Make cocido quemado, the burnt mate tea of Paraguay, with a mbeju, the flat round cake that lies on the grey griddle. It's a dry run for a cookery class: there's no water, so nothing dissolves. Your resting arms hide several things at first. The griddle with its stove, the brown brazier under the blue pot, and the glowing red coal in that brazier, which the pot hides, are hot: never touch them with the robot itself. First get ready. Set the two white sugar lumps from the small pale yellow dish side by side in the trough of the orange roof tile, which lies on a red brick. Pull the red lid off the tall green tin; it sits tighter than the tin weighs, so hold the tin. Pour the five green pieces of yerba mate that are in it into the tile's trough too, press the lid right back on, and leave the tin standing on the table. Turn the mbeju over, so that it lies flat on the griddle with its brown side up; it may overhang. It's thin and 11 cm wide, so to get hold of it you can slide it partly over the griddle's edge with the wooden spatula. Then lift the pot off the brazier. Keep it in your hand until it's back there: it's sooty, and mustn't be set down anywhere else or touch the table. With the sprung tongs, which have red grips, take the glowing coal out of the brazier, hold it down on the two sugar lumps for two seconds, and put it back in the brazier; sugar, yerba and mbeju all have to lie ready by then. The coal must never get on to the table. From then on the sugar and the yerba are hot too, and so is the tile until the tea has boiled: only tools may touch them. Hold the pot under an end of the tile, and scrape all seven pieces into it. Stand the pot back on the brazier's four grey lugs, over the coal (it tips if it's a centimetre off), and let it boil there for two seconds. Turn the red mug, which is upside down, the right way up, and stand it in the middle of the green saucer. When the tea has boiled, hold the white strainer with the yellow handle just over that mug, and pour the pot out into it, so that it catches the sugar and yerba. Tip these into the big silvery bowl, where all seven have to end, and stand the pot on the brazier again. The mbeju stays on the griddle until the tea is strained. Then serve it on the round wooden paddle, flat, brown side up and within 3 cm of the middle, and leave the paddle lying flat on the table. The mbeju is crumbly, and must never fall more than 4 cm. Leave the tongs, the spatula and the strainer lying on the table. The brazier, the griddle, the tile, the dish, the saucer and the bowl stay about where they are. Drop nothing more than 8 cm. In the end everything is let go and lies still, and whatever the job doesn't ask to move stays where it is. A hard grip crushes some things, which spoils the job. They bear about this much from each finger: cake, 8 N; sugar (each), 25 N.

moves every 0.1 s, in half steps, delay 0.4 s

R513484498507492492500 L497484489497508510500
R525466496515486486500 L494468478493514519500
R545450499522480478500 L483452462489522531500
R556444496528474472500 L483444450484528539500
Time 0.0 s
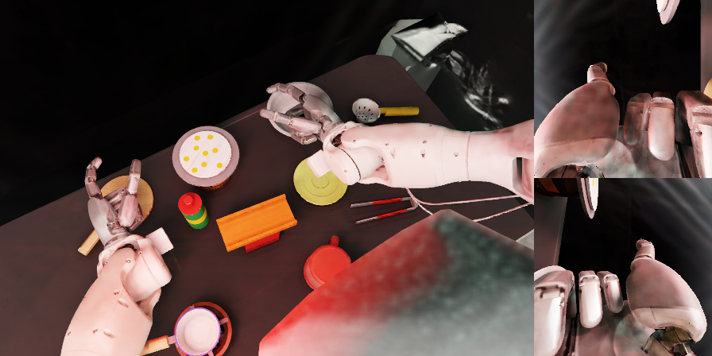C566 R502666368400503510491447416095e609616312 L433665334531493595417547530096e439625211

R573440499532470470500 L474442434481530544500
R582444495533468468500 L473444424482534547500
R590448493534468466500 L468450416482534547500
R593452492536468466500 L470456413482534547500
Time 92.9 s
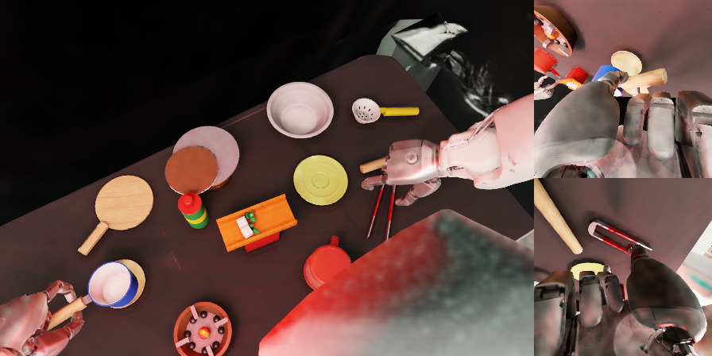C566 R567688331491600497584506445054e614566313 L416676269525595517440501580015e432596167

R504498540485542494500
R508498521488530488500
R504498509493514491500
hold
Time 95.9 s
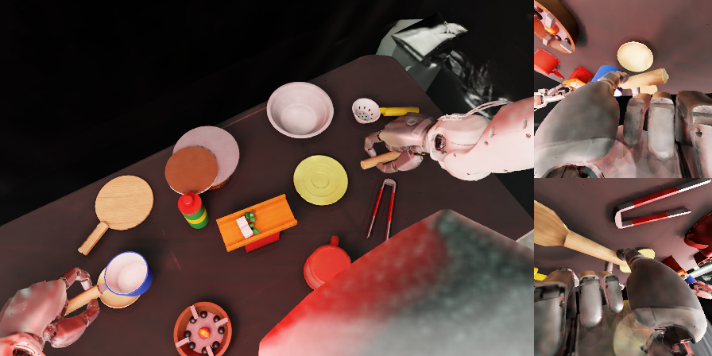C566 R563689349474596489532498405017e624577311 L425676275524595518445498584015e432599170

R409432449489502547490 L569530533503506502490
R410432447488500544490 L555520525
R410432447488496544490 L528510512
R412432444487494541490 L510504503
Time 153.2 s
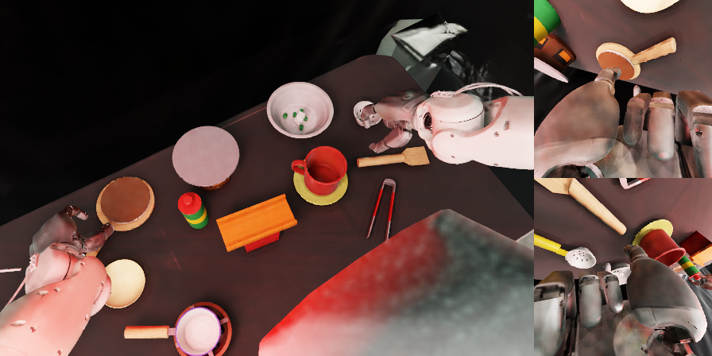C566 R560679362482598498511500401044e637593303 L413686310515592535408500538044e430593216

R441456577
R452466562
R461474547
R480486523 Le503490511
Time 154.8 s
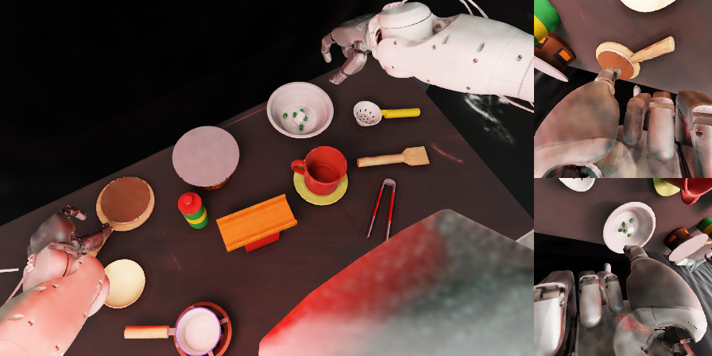C566 R539663392482598498512500401044e613591317 L413685310515593535408500538044e431589219

hold
hold
hold
hold
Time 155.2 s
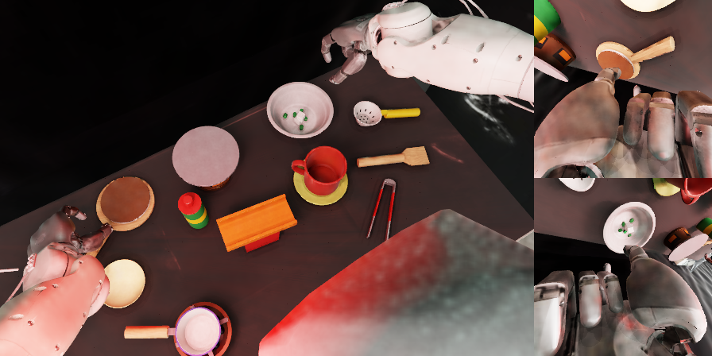C566 R539663392482598498512500401044e613591317 L413685310515592535408500538044e431589219

hold
hold
hold
hold
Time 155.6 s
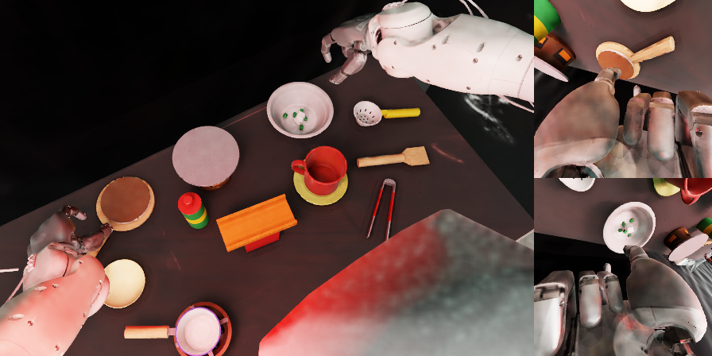C566 R539663392482598498512500401044e613591317 L413685310515592535408500538044e431589219

done
